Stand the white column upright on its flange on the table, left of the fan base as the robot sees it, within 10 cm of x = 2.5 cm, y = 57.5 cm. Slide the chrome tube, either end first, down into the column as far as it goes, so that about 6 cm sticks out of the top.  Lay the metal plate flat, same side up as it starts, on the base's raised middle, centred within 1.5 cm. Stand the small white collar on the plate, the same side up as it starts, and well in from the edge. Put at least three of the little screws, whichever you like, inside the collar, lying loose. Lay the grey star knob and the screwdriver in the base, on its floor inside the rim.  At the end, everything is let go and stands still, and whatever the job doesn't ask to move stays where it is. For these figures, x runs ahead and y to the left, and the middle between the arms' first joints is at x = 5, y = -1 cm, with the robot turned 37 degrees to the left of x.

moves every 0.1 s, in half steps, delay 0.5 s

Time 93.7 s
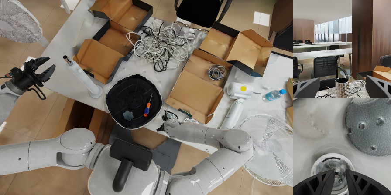C572 R531770284494598517595500532014e587653249 L387649345575493565565500424059e368615241

R512476543500524502540
R516488544500524500540
R509492529502514500540
R506494523502512500531
R508496523500512500515
R508498523500512500500
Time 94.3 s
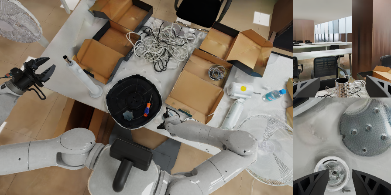C572 R532762288495598517597501522046e588650248 L387649345575493565565500424059e368615241

R505498517500510500500
R505498513502508500500
R505500513502506500500
R504500511500506500500
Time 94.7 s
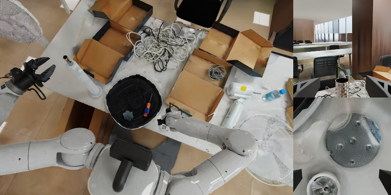C572 R534761294497598518599501512088e588649249 L387649345575493565565500424059e368615241

R504498511500506500500
R504498511500506500500
R503500508
hold
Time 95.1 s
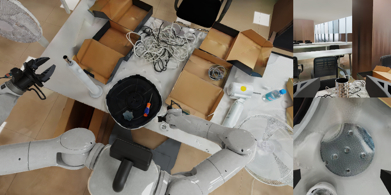C572 R535761297498598519600501506089e587650250 L387649345575493565565500424059e368615241

hold
hold
hold
R502522510
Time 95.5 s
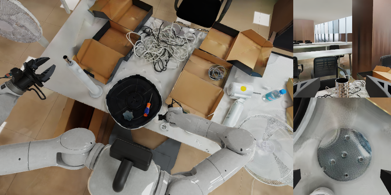C572 R536761299499598518600501502089e587650250 L387649345575493565565500424059e368615241

R503540516
R503540516
R502534510
R501528506
R500524502
R503520504
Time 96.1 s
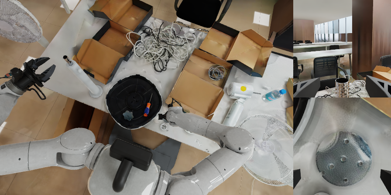C572 R536765300499598519600501502089e586652252 L387649345575493565565500424059e368615241

R502516502
R500512502
R500512502
R500512502
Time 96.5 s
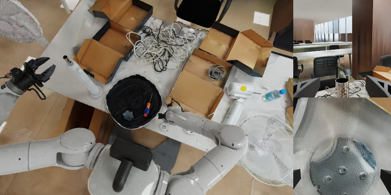C572 R536770302499598518600501502089e584655254 L387649345575493565565500424059e368615241

R500512502
R500510502
R502506500
hold
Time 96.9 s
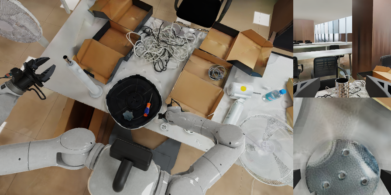C572 R536773303499598518600501502089e583657255 L387649345575493565565500424059e368615241

hold
hold
hold
R502502500
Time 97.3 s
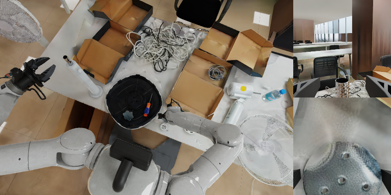C572 R536775303499598518600501502089e582658256 L387649345575493565565500424059e368615241

hold
R502504500
R502506500
R502506500
R500506500
R498506500
R500500500
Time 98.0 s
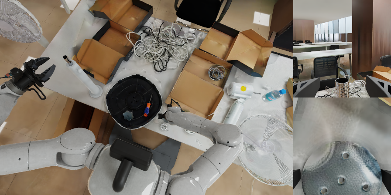C572 R536775303499598518600501502089e582658256 L387649345575493565565500424059e368615241

R500500500
R500498500
R500496498
hold
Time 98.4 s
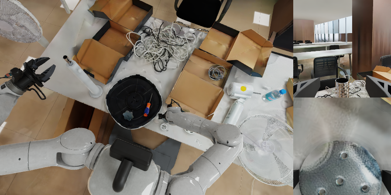C572 R537776303499598519600501502089e582659255 L387649345575493565565500424059e368615241

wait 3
R500500500500500500460
R500500500500500500460
R500500500500500500460
R500500500500500500460
R500500500500500500460
R500452500
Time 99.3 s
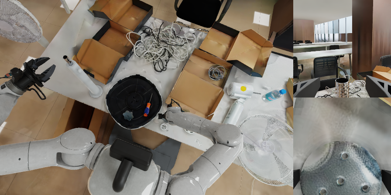C572 R537776303499598519600501502084e582658255 L387649345575493565565500424059e368615241

R500404500
R473416521
R449452530
R449476524
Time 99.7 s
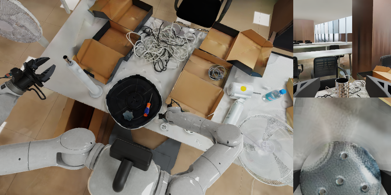C572 R537776303499598519600501502084e583657255 L387649345575493565565500424059e368615241

R449486532
R441494535502498500490
R430496537
R450498528500496500490
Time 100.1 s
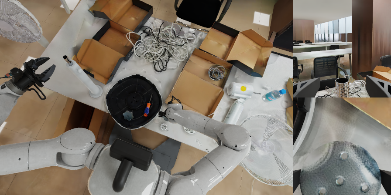C572 R532761304499598518600501501084e583651255 L387649345575493565565500424059e368615241

R450498528
R443500533
R429500536502496502490
R450500528
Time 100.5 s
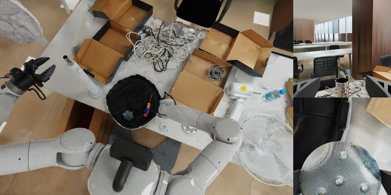C572 R521760310499598518600501503084e576652263 L387649345575493565565500424059e368615241

R452498525
R443498531500498500490
R429498536500494500490
R448500528
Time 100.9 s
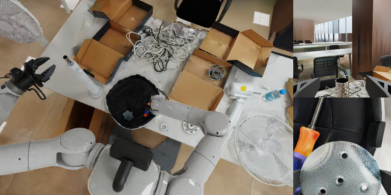C572 R510760316498598518600501505084e568654269 L387649345575493565565500424059e368615241

R450500526
R441500531500498500490
R429498536
R450498526
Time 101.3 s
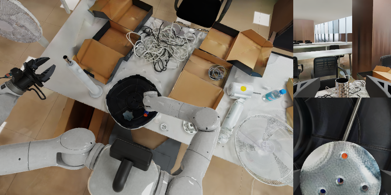C572 R499759322498598518600501507084e558656275 L387649345575493565565500424059e368615241

R453506523502498502490
R454512525
R451512521
R463508519500498500490
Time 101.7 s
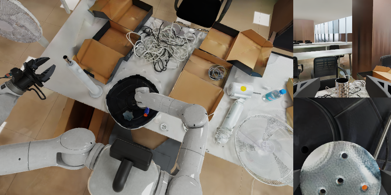C572 R488760328498598518600500509084e548659278 L387649345575493565565500424059e368615241

R468506516
R478504512
R487510506
R492514503e493522495
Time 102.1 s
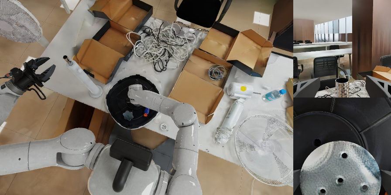C572 R479761332498598518600501509084e538662280 L387649345575493565565500424059e368615241

R494516501e497524494
R494512501
R497510505
R492510503
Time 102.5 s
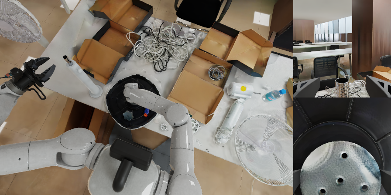C572 R475763334498598518599501510084e532664280 L387649345575493565565500424059e368615241

R494512501
R496508501
hold
hold
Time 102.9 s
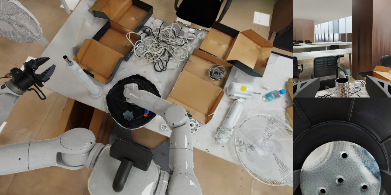C572 R475766334498598518599501510084e531667280 L387649345575493565565500424059e368615241

hold
hold
hold
hold
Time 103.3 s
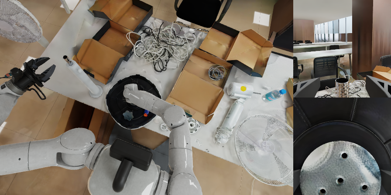C572 R474767334498598518599501510084e530668279 L387649345575493565565500424059e368615241

hold
R500500500500500500514
R500500500500500500506
R500500500500500500505
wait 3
R500472500
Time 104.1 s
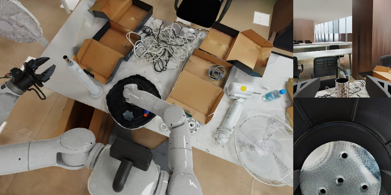C572 R474767334497598518599501510088e530668280 L387649345575493565565500424059e368615241

R500446500
R521432484502500500473
R542434462500500500473
R554462449500500500485
R554490449
R555504445
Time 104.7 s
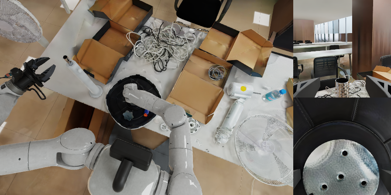C572 R474762334498598518599501510089e534665280 L387649345575493565565500424059e368615241

R537502467
R537502467
R545502457
R558504449
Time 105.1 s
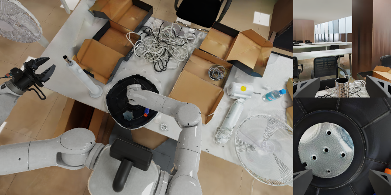C572 R483754325497598519599501510063e546659279 L387649345575493565565500424059e368615241

R537502467
R537502467
R545502455
R555504447
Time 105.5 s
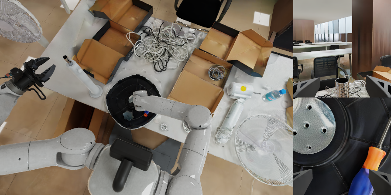C572 R491755317497598519599501511063e556658276 L387649345575493565565500424059e368615241

R534502465
R534502465
R543500457
R553502447
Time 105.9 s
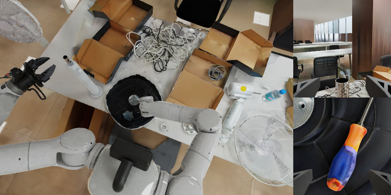C572 R500755309498598519599500511063e565656271 L387649345575493565565500424059e368615241

R534502465
R534502465
R543502457
R550504450
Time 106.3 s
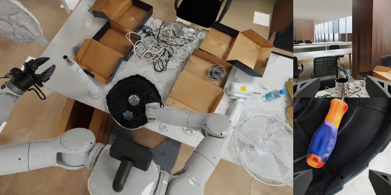C572 R508756301498598519599500511063e573655265 L387649345575493565565500424059e368615241

R534502463
R527500471
R525500473
R526500475
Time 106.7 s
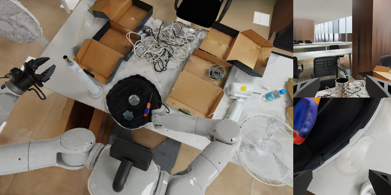C572 R516757293498598519599500511063e580654258 L387649345575493565565500424059e368615241

R520500478
R517500483e516504475
R514500485
R510500488
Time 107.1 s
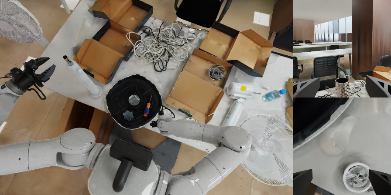C572 R523757286498598519599500511063e586653251 L387649345575493565565500424059e368615241

R508500488
R508500490
R508498490
R508498490
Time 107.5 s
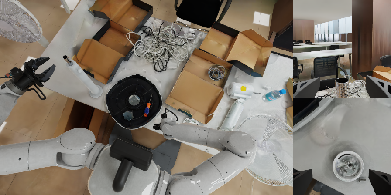C572 R526757283498598519599500511063e589652247 L387649345575493565565500424059e368615241

R505500493
hold
hold
hold
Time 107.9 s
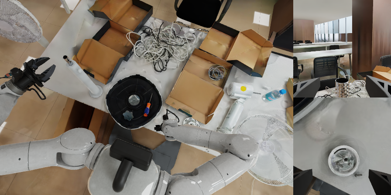C572 R528757281498598519599500510063e590652244 L387649345575493565565500424059e368615241

hold
hold
hold
R498526511
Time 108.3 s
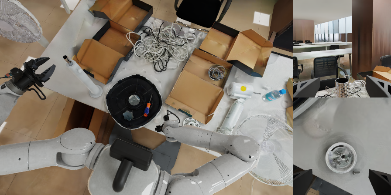C572 R529757280498598519599500510063e590653244 L387649345575493565565500424059e368615241

R497546519
R499550518
R499542516
R500532512
R501526506
R501522504
R500520502
R500516502
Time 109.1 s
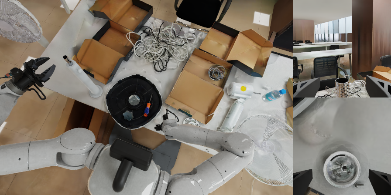C572 R528766284498598519599500511063e588657247 L387649345575493565565500424059e368615241

R500514500
R500514500
R500514500
R500512502
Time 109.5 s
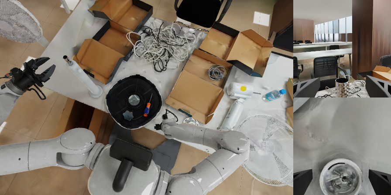C572 R528771285498598519599500511063e587659249 L387649345575493565565500424059e368615241

R498508502
R498504502498500500460
R500502500498500500460
R500502502500500500460
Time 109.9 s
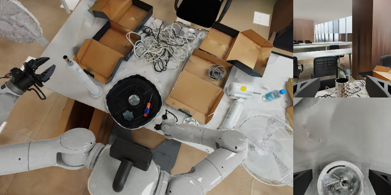C572 R528773285498598519599500510063e586661249 L387649345575493565565500424059e368615241

R500502502500500500460
R500500502500500500460
R500500502500500500460
hold
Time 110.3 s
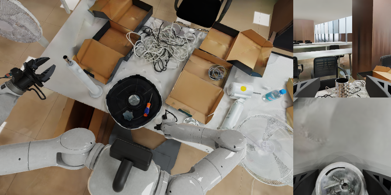C572 R528774285497598518599501511047e586661250 L387649345575493565565500424059e368615241

hold
hold
hold
R500452500
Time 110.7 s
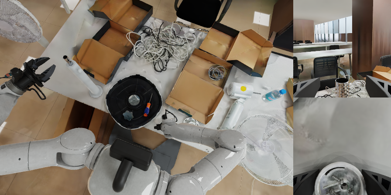C572 R528774285497598518599501511047e586660250 L387649345575493565565500424059e368615241

R500404500
R478418524
R457454541
R448470546
R465480533
R466492535
R455498543
R444498551
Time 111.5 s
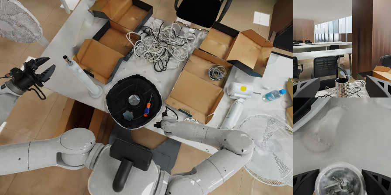C572 R524760288497598517599501510047e586654251 L387649345575493565565500424059e368615241

R460498536
R462498536
R453500541
R444500549
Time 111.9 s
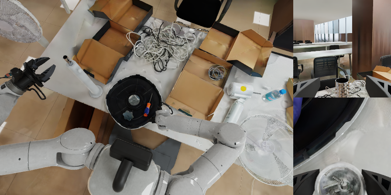C572 R516758297497598518599501510047e580655258 L387649345575493565565500424059e368615241

R460500534
R462498536
R455500543
R444498549
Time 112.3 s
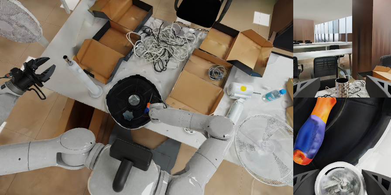C572 R507758305497598518599501510047e572657266 L387649345575493565565500424059e368615241

R460500534
R460500534
R455500543
R444498549
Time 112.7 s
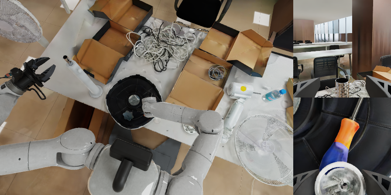C572 R498758314497598518599501511047e562659272 L387649345575493565565500424059e368615241

R460498534
R461504530
R461510534
R461510532
